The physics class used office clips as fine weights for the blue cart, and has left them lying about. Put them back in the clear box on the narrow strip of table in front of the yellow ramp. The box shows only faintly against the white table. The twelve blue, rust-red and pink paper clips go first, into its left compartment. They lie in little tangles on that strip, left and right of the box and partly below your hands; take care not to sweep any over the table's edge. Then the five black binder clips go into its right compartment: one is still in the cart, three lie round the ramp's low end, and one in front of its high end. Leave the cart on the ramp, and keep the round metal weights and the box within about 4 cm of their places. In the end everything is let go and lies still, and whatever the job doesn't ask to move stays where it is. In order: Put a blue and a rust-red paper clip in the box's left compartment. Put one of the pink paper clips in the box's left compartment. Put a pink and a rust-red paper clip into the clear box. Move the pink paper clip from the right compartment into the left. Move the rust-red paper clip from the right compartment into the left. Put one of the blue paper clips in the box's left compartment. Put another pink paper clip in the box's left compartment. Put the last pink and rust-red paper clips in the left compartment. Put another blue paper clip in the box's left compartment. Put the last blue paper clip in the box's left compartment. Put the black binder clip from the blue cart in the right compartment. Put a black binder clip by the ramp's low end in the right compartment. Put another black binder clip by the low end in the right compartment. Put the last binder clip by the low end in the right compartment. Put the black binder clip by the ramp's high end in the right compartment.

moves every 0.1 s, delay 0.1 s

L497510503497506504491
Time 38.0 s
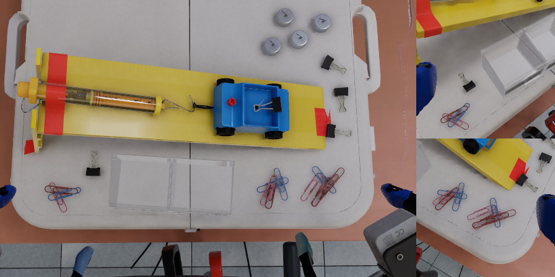C580 R535625250465562570589497546099e552574165 L458616250553551568579501439099e425571167

L493519507496511507491
L491522511496513509486
L491523511495513509490e472500534
L491522512495513509486e472498537
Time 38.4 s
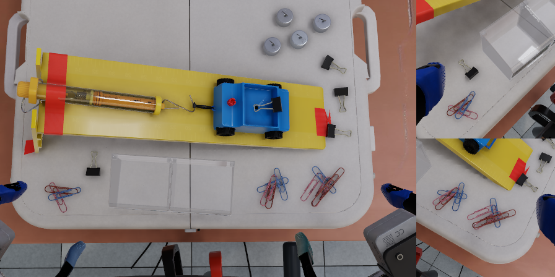C580 R535625250465562570589497546099e552574165 L456623251556559558570503429087e422573173

L490523511495513510491
L492522512495513509486
L491522512495513509490e490503534
L491521513495512509486e491502535
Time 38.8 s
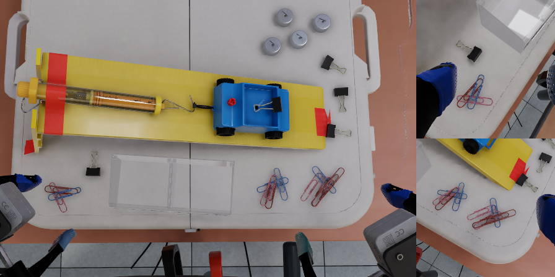C580 R535625250465562570589497546099e552574165 L452634254557573538552504415067e414574187

L490522512495513509490
L492521512495513509486
L494518512496511508490
L498509509498507504495
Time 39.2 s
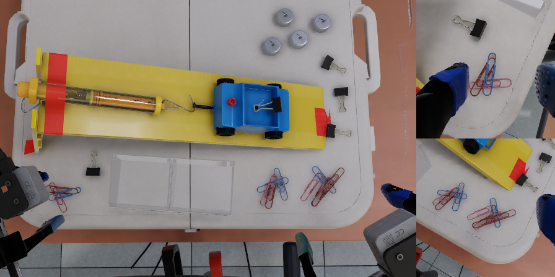C580 R535625250465562570589497546099e552574165 L448643256552583523537503407052e412575198

L497508508499504503495
L498509506499504502500e500498517
L499509506499503501500e500498516
L499507506500502501500
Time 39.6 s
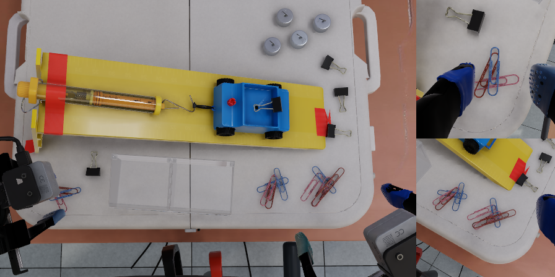C580 R535625250465562570589497546099e552574165 L447648257549586514527501404043e412575206

L499505507501501501500
L501505506501501500500
L503505505500502500500e501498513
L502505505e500496515
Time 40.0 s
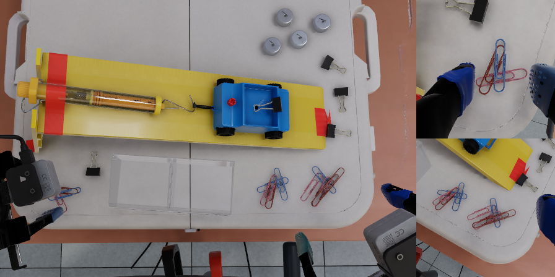C580 R535625250465562570589497546099e552574165 L446652258547588512524500403043e413575209

L501502506
L499500506
L501498506
L502497506
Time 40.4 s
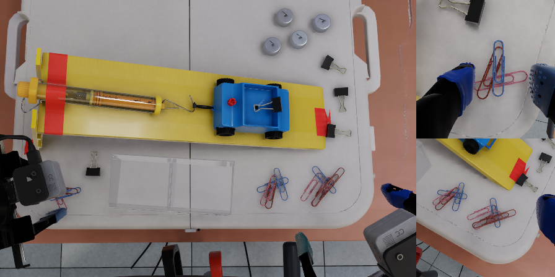C580 R535625250465562570589497546099e552574165 L446653258546588510523499403043e413575212

L502497505
L502498505
L502498504
L500499502
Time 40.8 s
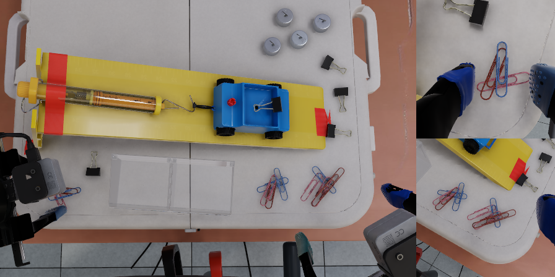C580 R535625250465562570589497546099e552574165 L446653258547588511523500403043e413574213

hold
hold
L502502500500501500490
L502505499500501500490
L502506499499501500494
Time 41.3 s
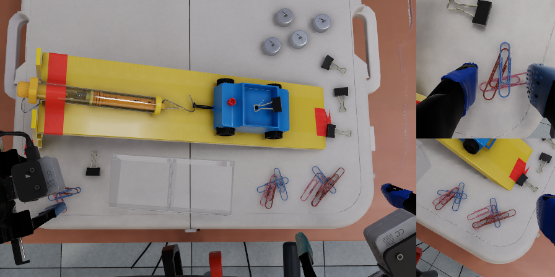C580 R535625250465562570589497546099e552574165 L446653259547588512523501403036e413574213

L503506498499500500489e501498508
L503506499500500500490e500497510
L501506498500502501494
L499504499
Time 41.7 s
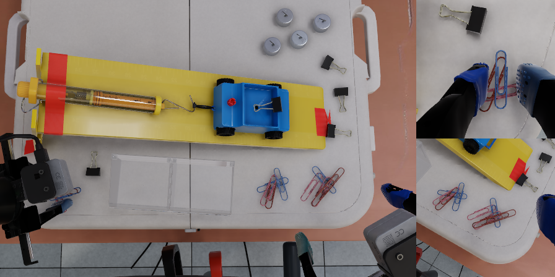C580 R535625250465562570589497546099e552574165 L448655258547587511523500403024e413575215

L500503500
L501503499
L500503499
L500504499
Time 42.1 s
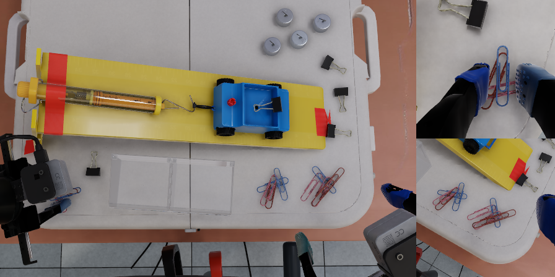C580 R535625250465562570589497546099e552574165 L447656258547588511522500403023e414575216

L501504499e501499506
L501503500e501498506
L500503500
L499503500
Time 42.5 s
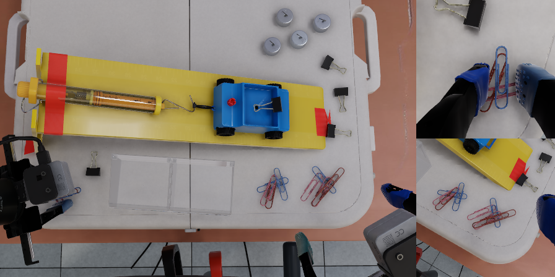C580 R535625250465562570589497546099e552574165 L447658258547588511522500402023e414575217

L501503499
L501503499
L501504499
L501505499
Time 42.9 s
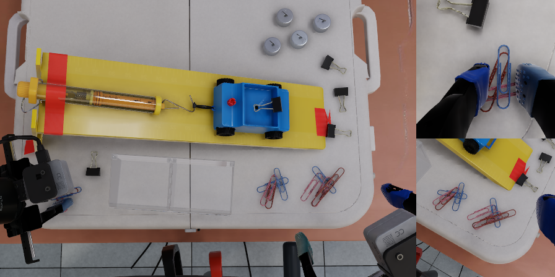C580 R535625250465562570589497546099e552574165 L447658259548587511523500403023e415575218

L500500500500500500500
L500500500
L499500499
hold
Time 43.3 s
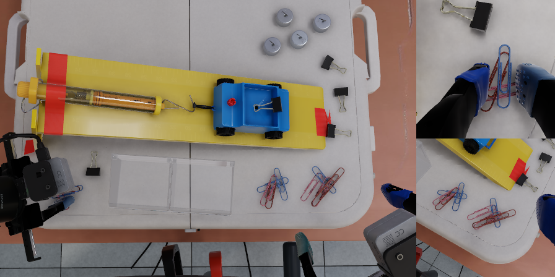C580 R535625250465562570589497546099e552574165 L448658259548587512523500403023e415575218

L499502497
L499504495499501501500
L499504495
L498503496
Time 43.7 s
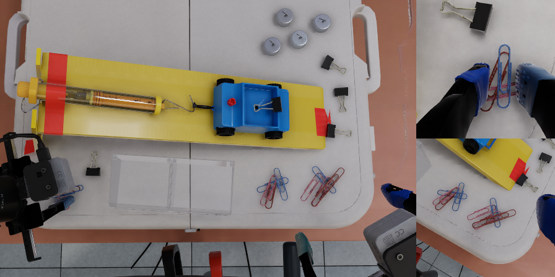C580 R535625250465562570589497546099e552574165 L448658259548587512523501403023e415575218

L498503496
L498503496
L498503496
L498503496
L498503496
L498503496
L498503497
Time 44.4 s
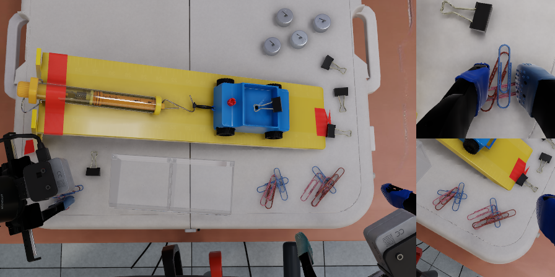C580 R535625250465562570589497546099e552574165 L448658259549587512523501403023e415575218

L498503497
L498503497
L498503497498501502486
L498503497498501502486
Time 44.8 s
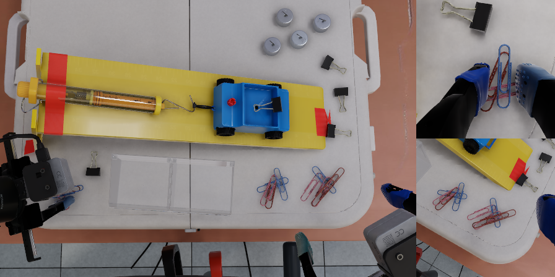C580 R535625250465562570589497546099e552574165 L448658259549586511523500403019e415575218

L497503499499500502493
L497503499
L497503499
L497503499
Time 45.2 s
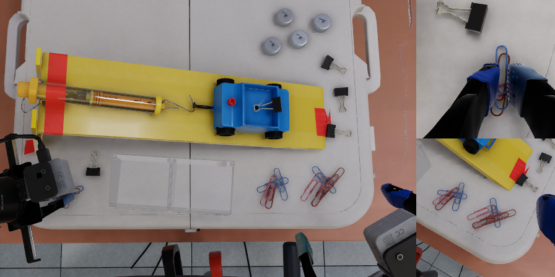C580 R535625250465562570589497546099e552574165 L448658259549586510522499403009e415575218

L497496499
L497489499
L499481500
L502476502
L505483504502500497500
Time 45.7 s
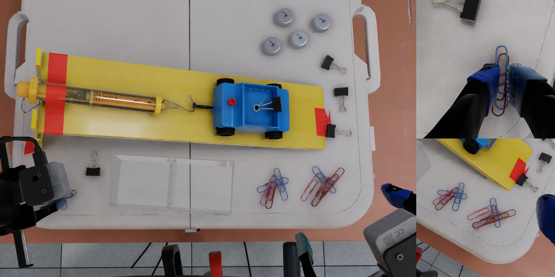C580 R535625250465562570589497546099e552574165 L446655257545589509522498402009e412573217

L503492503
L503496502
L503496503
L503496503
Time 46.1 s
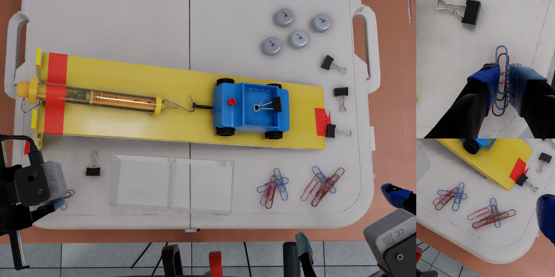C580 R535625250465562570589497546099e552574165 L447653257546588509521499402009e411571216

L503496503
L502497503
L501498502
hold
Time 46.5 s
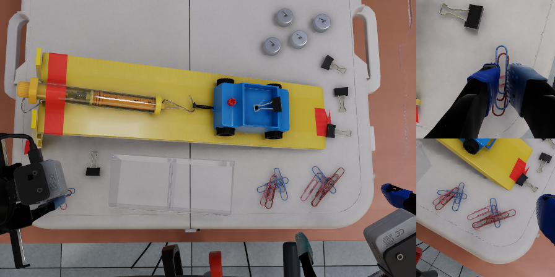C580 R535625250465562570589497546099e552574165 L447652258547588510522499402009e410571216

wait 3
L501481501500492500500
L502463501500485501500
L510466502501485501500
L521478502500485500500
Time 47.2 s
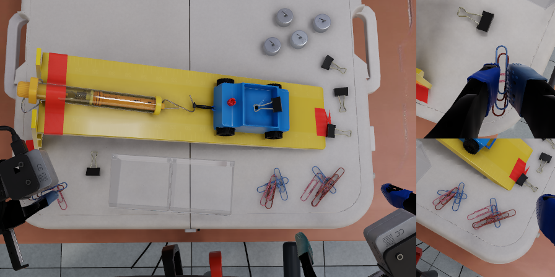C580 R535625250465562570589497546099e552574165 L447643259544588517537500407009e407567213

L528489501499485499500
L530494503500484500500
L535498503500484499500
L537500504500484498500
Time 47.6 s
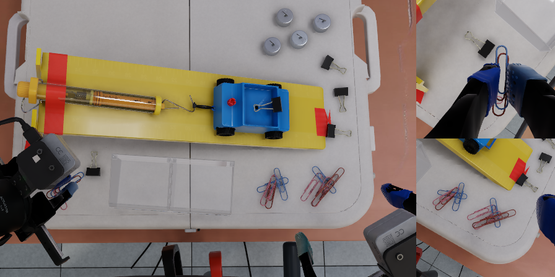C580 R535625250465562570589497546099e552574165 L455639261538589526556501417009e408568212

L537501504499484499500
L536500504499484499500
L535501504500484499500
L532504503500484499500
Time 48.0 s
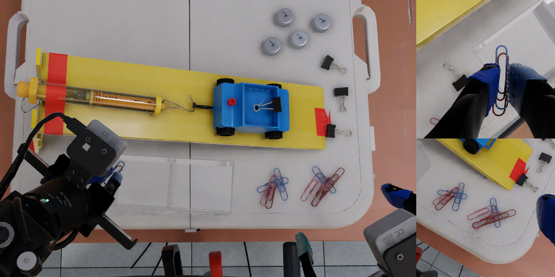C580 R535625250465562570589497546099e552574165 L470638264529588537577501436009e417578214

L523514501499490499500
L512522499498495500500
L505523497498497502500
L504519497
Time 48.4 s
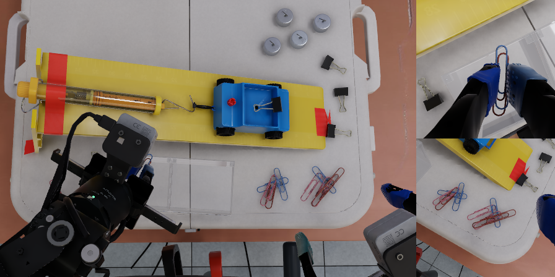C580 R535625250465562570589497546099e552574165 L478643265525588541585500447009e425585215

L502515497
L499516494
L498516492497500501500
L498516492497500502500
